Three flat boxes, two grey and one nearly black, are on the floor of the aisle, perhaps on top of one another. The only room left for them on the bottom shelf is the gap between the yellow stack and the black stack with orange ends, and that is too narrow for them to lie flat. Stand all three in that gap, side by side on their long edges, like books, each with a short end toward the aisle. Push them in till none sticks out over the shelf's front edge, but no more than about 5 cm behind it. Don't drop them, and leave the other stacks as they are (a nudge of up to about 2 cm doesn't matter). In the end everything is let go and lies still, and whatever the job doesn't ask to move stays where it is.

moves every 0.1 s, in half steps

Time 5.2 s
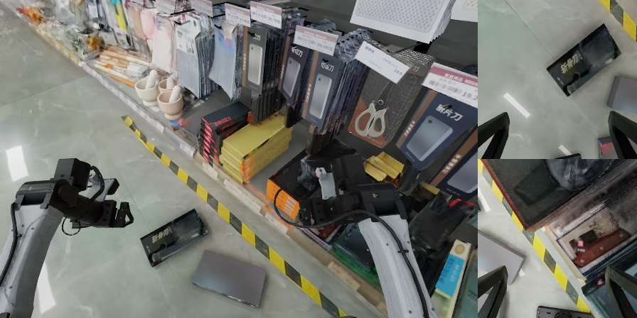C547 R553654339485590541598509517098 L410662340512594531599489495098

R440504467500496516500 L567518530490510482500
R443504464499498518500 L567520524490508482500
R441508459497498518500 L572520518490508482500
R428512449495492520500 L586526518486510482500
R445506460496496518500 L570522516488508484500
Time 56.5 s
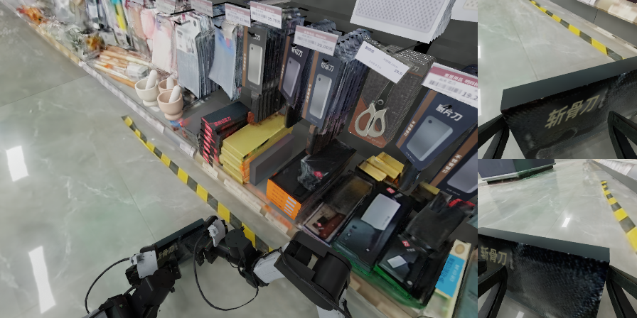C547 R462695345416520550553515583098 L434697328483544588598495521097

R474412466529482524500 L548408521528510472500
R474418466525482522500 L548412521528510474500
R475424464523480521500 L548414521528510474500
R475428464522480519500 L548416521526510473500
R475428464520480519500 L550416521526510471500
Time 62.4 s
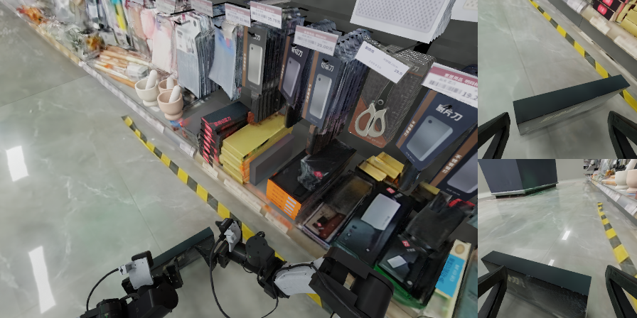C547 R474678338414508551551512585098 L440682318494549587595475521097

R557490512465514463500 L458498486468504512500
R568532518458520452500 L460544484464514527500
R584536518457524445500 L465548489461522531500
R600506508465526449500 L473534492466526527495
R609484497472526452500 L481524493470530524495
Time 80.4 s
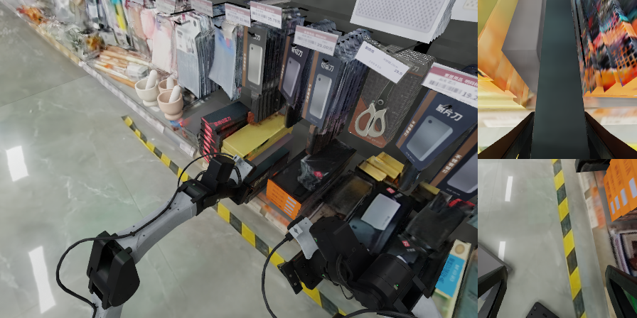C547 R533657312461578549578500563098 L507674380556561556571501429045

L500506502
hold
L500496502
L500494502
L500494502
L500494502
L500494500
L500494500
L500494500
L500494500
L500494500
L502494500
L502494500
L500494500
L500494502
L500494500
L502494500
L502494500
L500494502
L478494481
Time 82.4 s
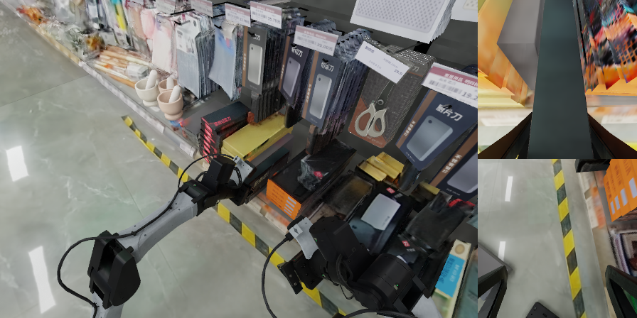C547 R533657312461578549578500563098 L507675380555562556571501429045

L457496458
L458490456
L465454447507502493500
L469430445510500487500
L465438434508500487500
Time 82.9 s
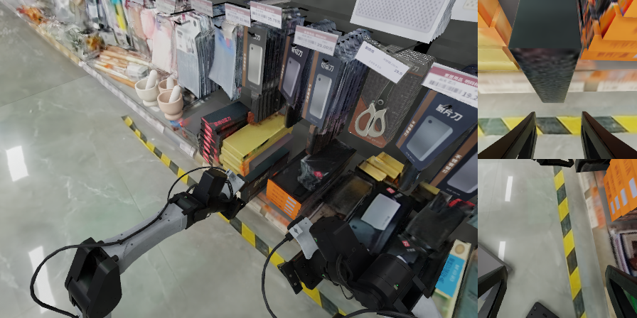C547 R533657312461578549578500563098 L498680368553567552571500429045

L484446425500498486505
L503458420492496485505
L520466412486494484500
L518474430488494488500
L512480429485490490505
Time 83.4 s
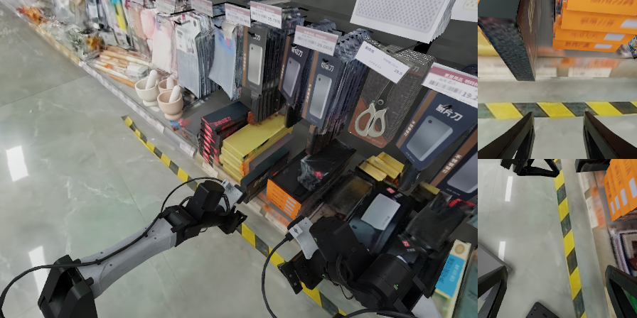C547 R533657312461578549578500563098 L500676354557566549570492429050

L506484426481488491505
L505490410477486493500
L505486424481488493500
L497488423480488495500
L487492421478484497500
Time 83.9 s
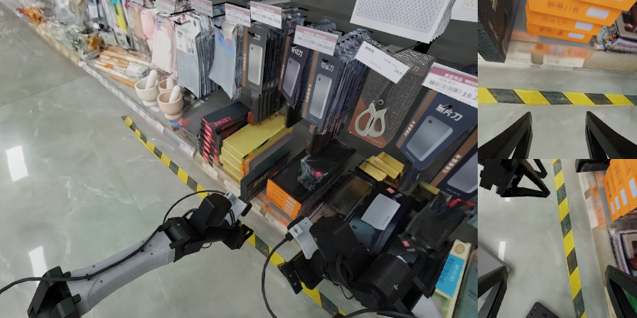C547 R533657312461578549578500563098 L504676342559568544571483432053

L485498407476484497500
L487496421480486497500
L485496423480484497508
L480498425478482499508
L476502410476482501505
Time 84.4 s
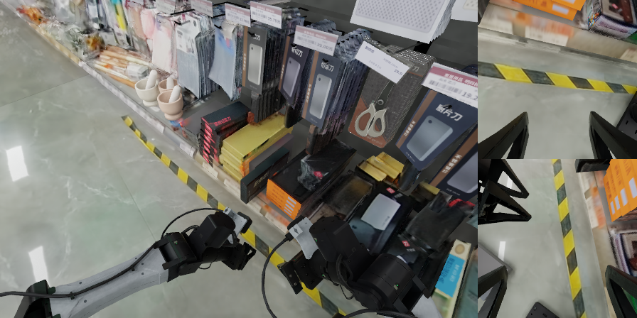C547 R533657312461578549578500563098 L504677327558572539574474438060

L478498424480486499500
R489510494495502503500 L472502427482484499505
R475518488491504505500 L466506427480480501505
R465526487487506506500 L462510412477480503500
R474520496489510505500 L467504431481484503500
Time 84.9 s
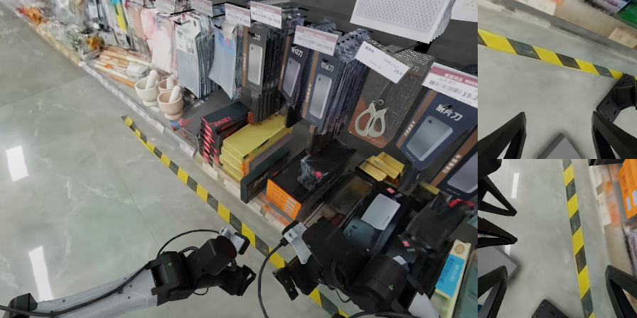C547 R530659309458579544576504565098 L503678311556576532576467445065

R468524499487516506500 L461506434483482504505
R458532494485518508500 L455510433483480504505
R445540486481518509500 L447518416479478505500
R460530496485520508500 L455510433483482504500
R458530494484522510500 L450512442483480504506
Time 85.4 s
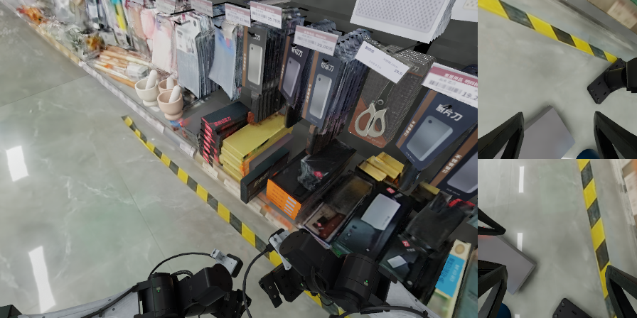C547 R521666305457583535579515560098 L498680295555580526579461453071

R456534486484522510500 L444516442485478506506
R447542472481520509500 L435524428483478508500
R460532484485520508500 L445516444487480508500
R462532483487524506500 L440518451487478508506
R461536474487524506500 L434524452487476508506
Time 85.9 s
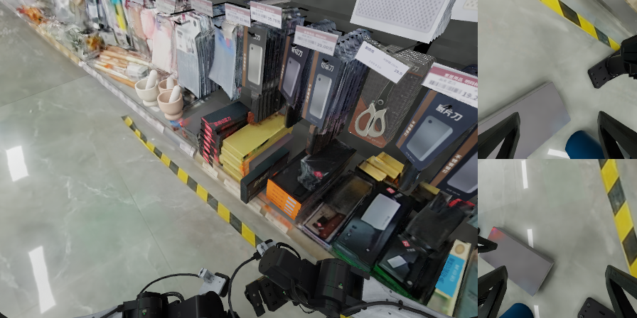C547 R513673298457586527582524552098 L492683283552583523583458463078

R455546459483522506500 L422532438484476510500
R469534475487522504500 L433524456489478509500
R471532474489524505500 L430524464491476509506
R472534468489524505500 L426530465491474509506
R470546453485524504500 L413538455490474511500
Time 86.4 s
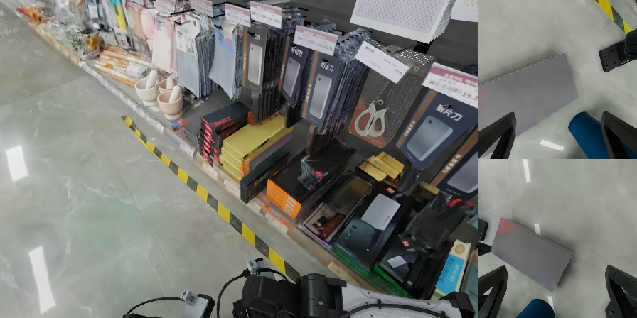C547 R506681288457588520584531544098 L482688271548585519586457472085

R478538471490522503500 L426530469493476509500
R482536469492524503500 L424532479493474509507
R483538463492524503500 L418538482495472509507
R483548449490524503500 L405546474494472511500
R489538466492522501500 L421534487497474510500
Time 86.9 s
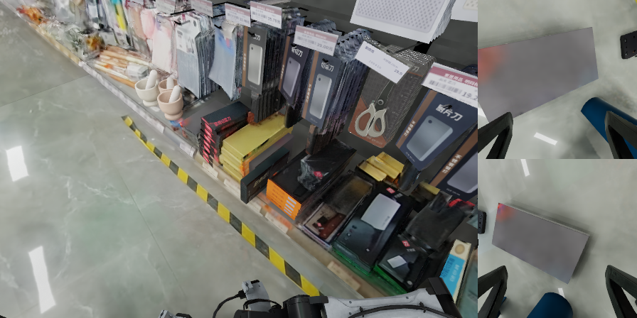C547 R503690277459590514587534535098 L471694262545588517589457482091

R492536469492524501500 L428532498499474510505
R495534467494524503500 L433530505501474510505
R497540461494520501500 L431532500501478510500
R501536468496520499500 L437528503503480508500
R498524488500518500500 L450520511503482508500
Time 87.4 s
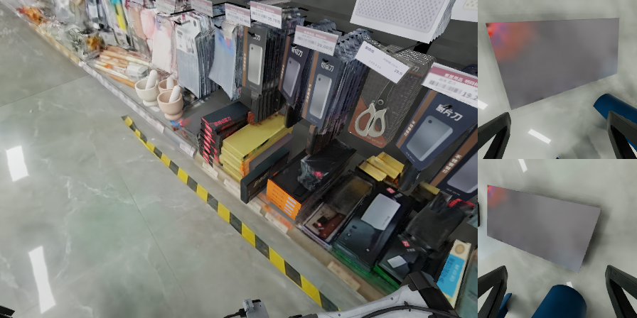C547 R502695268460591511589537526098 L463699259543589517590458491095

R499520492502516500500 L461514517505484509500
R501520494502514500500 L469510520507488509500
R503522492502512498500 L471510520509490509500
R505520495502512498500 L471510518509492507500
R505518497504510499500 L473508518509494507500
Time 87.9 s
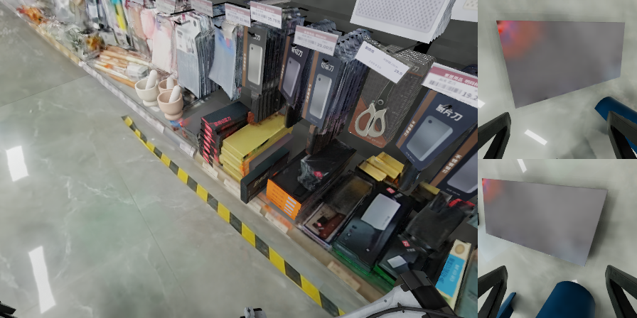C547 R502698264459591509590539520098 L461700259542589519591458496095

R504518499504510499500 L476508515507496507500
R504520499505510497500 L482504512505496507500
R504518501506508497500 L489502507
R505516505506506497500 L495502503
R507512509508506497500
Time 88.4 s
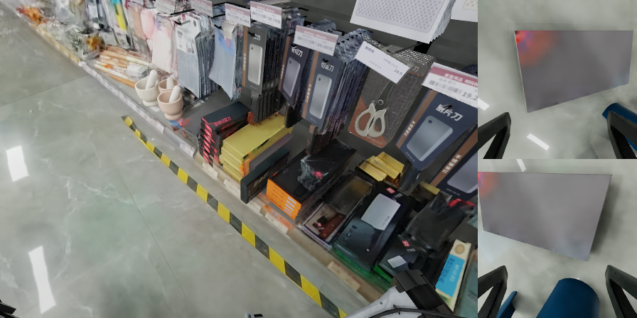C547 R502700261459591509590539517098 L458700261539590522592461497095

R506510513508506497500
R506510513508504497500
R506510513508504497500
R506510513508504497500
R507508511508504497500
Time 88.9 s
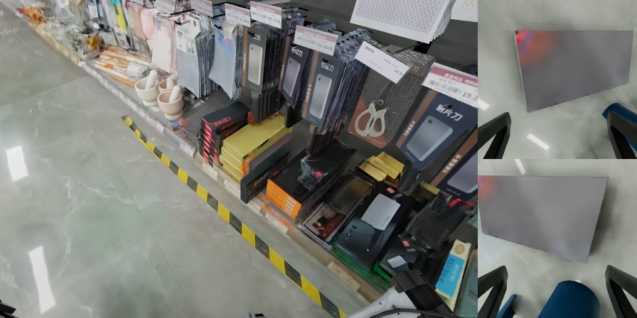C547 R502700262459591510591539516098 L458700261539590522592461497095

R505506509506502497500
R505504505
R505502505
R506502503
R504502501
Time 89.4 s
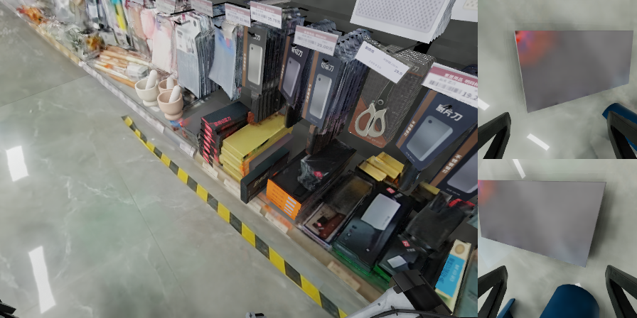C547 R502701262460591513591538516098 L458700261539590522592461497095

R504502501
R504502501
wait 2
R500528500 L503528496498502498500
R498554500498500498500 L507558495
R496560497 L509568493
R481550493495498505500 L517560492
R465538487492498513500 L527548492495502491500
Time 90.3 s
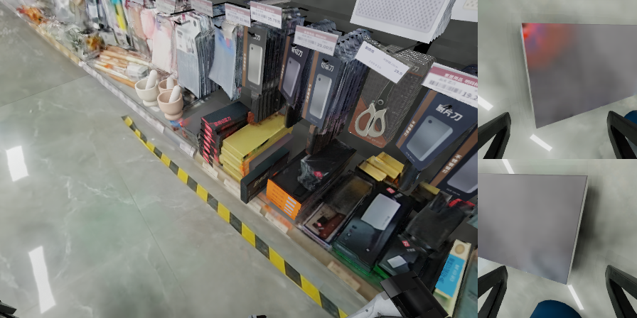C547 R505712264466593516593531517098 L458710261536590523593463497095

R461526488492498513500 L531536492495502491500
R460516486492498511500 L531526492495504493500
R457500488492498511500 L533512493497504494500
R459496490492498511500 L529506494497504494500
R457490490492498511500 L529502494497504494500
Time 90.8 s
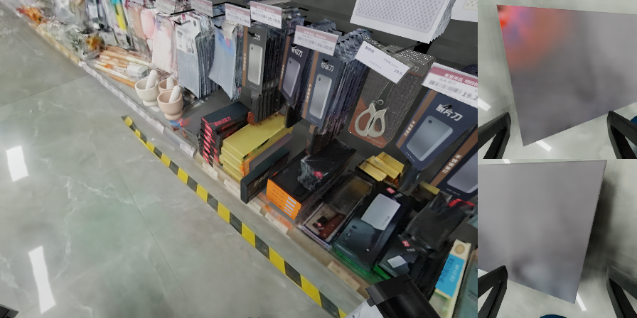C547 R502716263465592515593533516098 L461715261537590522593463496095

R455484488492496511500 L531498496497504494500
R450476483492496517500 L533492493495504491500
R443466478489494521500 L538484489494504485500
R433458476488496527500 L548474487493504479500
R425450473488496531500 L557466486494502473500
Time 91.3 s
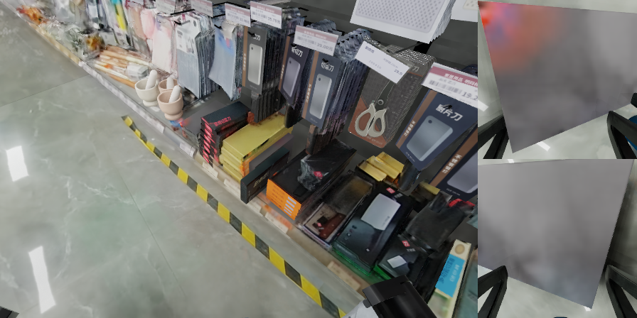C547 R498716263461591514592537515098 L464715261539590522592461496096

R421446475487496535500 L567456483493502467500
R419440474487496537500 L575448484491502462500
R413438474486496538500 L579446483491500460500
R409434473486496540500 L583442483492500458500
R411426475482496542500 L583434485488502458500
R410418479478496541500 L584426490484502457500
R409402485472494540500 L583412496478504456500
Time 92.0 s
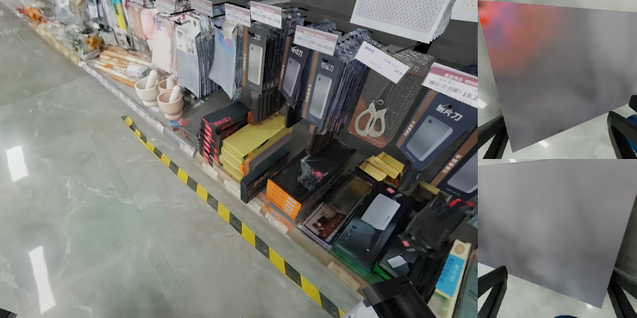C547 R498715263461591513592537514098 L464715261539590520592461497096

R408388491470492542500 L585396502476504454500
R409388485473490545500 L583398500482506455500
R410378491469488546500 L581390509480510455500
R409388487473488547500 L580404505486510456500
R409376499469488548500 L580392521482510455500
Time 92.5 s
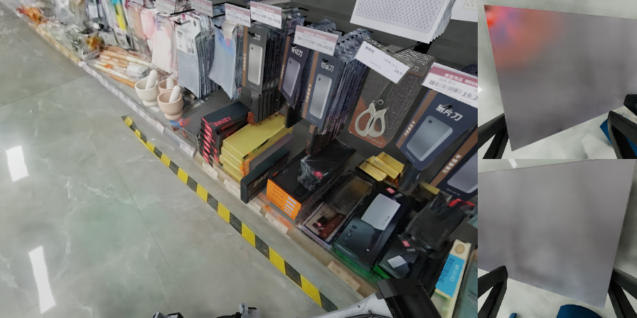C547 R498711267464593504593536507098 L464710264539591510592460506096

R408386491475486549500 L581402509488512456500
R414378510475486547500 L581394528486514456500
R415370526475486547500 L581388540484516455500
R416378521479486548500 L580396534488516456500
R421378527477482547500 L579402539486520458500
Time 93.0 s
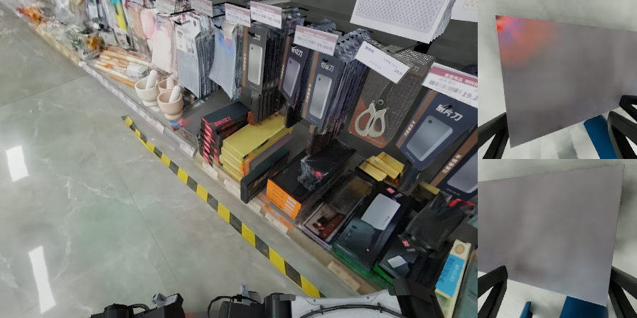C547 R498705274465593492594535500098 L465702272540592500591460513097

R427380532471478546500 L577406539480526459500
R430378551465480546500 L572406561473522462500
R437388558466478544500 L571406569475524460500
R440404552466474542500 L569414566476526458500
R444412551464472541500 L566422564474526456500
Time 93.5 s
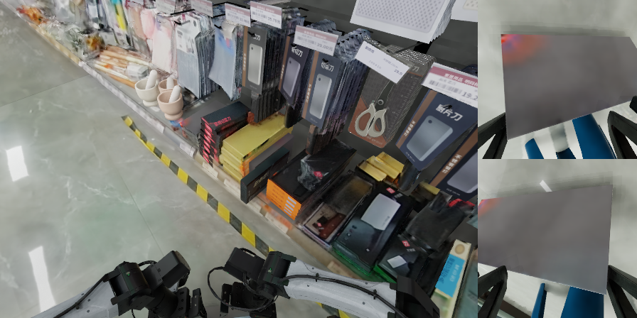C547 R499696287465590474594534491098 L466695285539590481591465522097

R447420549464474541500 L562432559472524456500
R449428547464476541500 L561440555472520456500
R446434525474478543500 L558446532480518457500
R447442519473482545500 L555454526480514459500
R449446517472486542500 L553460522475512460500
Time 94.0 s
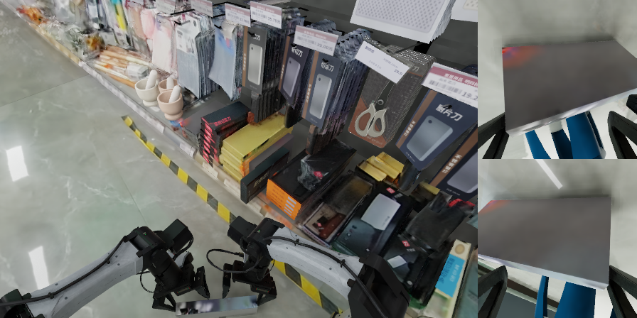C547 R500694296467585458594531490098 L467693294541585467591465524097

R447448517474490541500 L552462521477508462500
R445456518476494541500 L550470519479506463500
R446462513480494542500 L549472511483504463500
R446466511480496540500 L549474509483504463500
R446472511486498538500 L549478509487502464500
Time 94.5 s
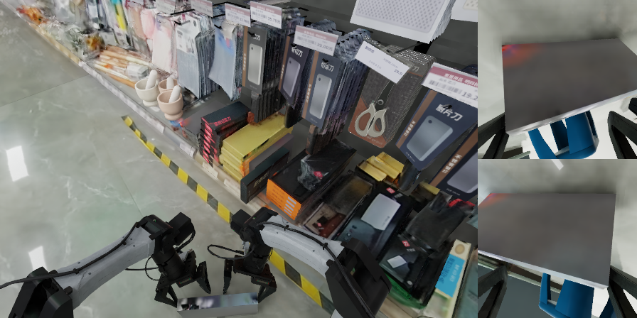C547 R500695298467577445594530486098 L467695297542579455591467526097

R445476515492498539500 L549482513493500465500
R445478517497498538500 L548484515497500467500
R445482520499498538500 L548488519499500467500
R444486524499498538500 L547492523499500467500
R444484524501500538500 L547490523501500468500
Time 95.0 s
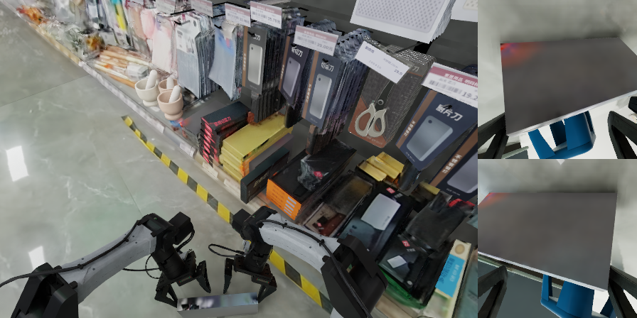C547 R500695299467575443594530484098 L467695297543577453590467528097

R444482524503500537500 L548488521502502468500
R444478522505498539500 L548486521504502468500
R444478522505498539500 L548486521504502470500
R444478522505498539500 L548486521504502470500
R444478522505498539500 L548486521504500470500
R444478522503500537500 L548486521504500470500
R444478522505500537500 L548486521504500470500
R461484519502498529500 L532492515501502480500
R476492515501498518500 L517500508500502488500
R490494513500498512500 L505500505497502494500
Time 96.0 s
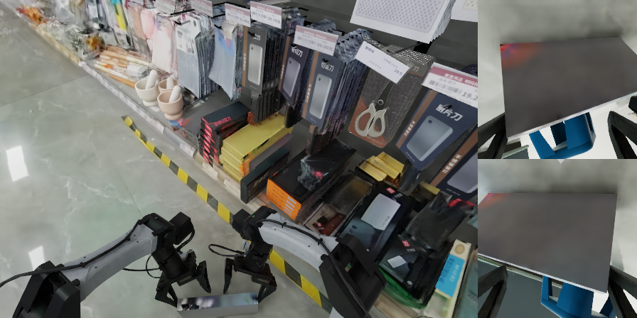C547 R500696299467575443594530485098 L467696297543576452590467528097

R501494508499498508500 L494500501496502497500
R517488508503498508500 L480494499500502498500
R531480508507500507500 L464488497504502499500
R538442499519500509500 L457448490516500500500
R540400489531498508500 L456408480528502500500
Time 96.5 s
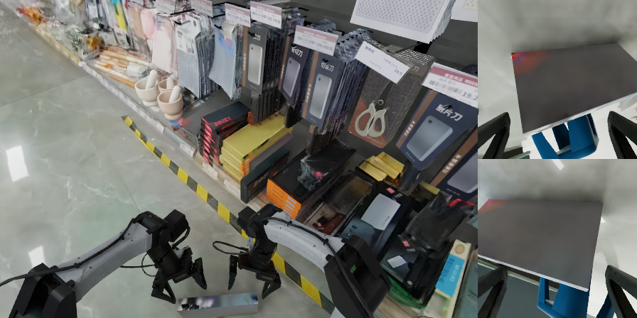C547 R504694301466578448594532487098 L463694300543580458590465525097

R532400490533494513500 L468414471529510494500
R525424497529490510500 L479438475524516489500
R522454505529486508500 L487474478520524485500
R523464509533482511500 L490488482521532481500
R524456514540478516500 L493488481528536476495
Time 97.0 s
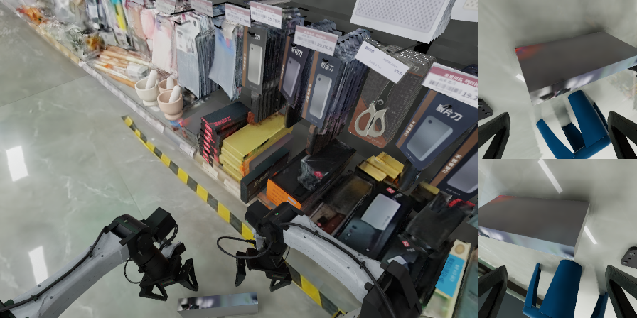C547 R509685302466586462593535497098 L460685298545584468589457511097

R524450514546476519500 L494486483532538472495
R524452516548476517500 L496484487536538471495
R526454518548476515500 L499484492539538469500
R525454522549476513500 L501486494539538469500
R525456524551476513500 L503486496539538469500
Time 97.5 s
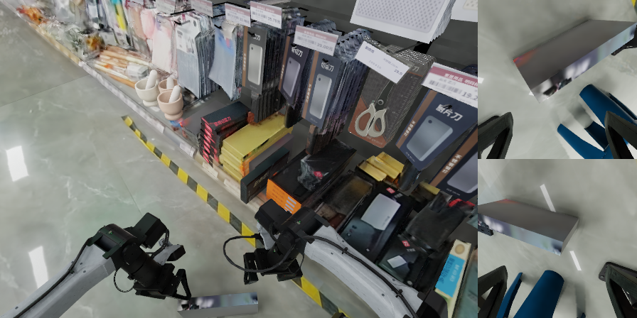C547 R515678304465592483590538522098 L458683295549584476582446479091

R527454524553476512500 L506486497539540469495
R527452526553476512500 L507486495541540467495
R529450526553478510500 L509486493541540467495
R528450528553480508500 L509486493543540468500
R528448528556480506500 L511486495543540468500
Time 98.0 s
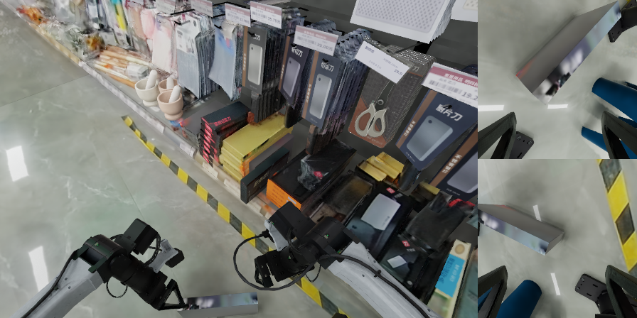C547 R521672306464593503586532540098 L457683294553583482569446453085

R530446529558480506500 L512488498545540468500
R530444529560482504500 L512490498545540470500
R532442529560482504500 L512490498545540470500
R532442529558484502500 L514492498547540470494
R530444529556486502500 L514494498544538472494
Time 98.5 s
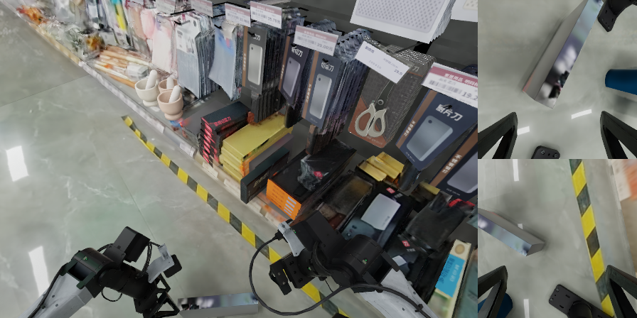C547 R530664308464588530581514556098 L456684293559580491549455425081

R516454527544488502500 L514492498536530475500
R512458526540490502500 L516494500536530475500
R511460524538490503500 L516496502538532475500
R505462523534492505500 L514494500531528478500
R499466518527494508500 L514494500535530479495
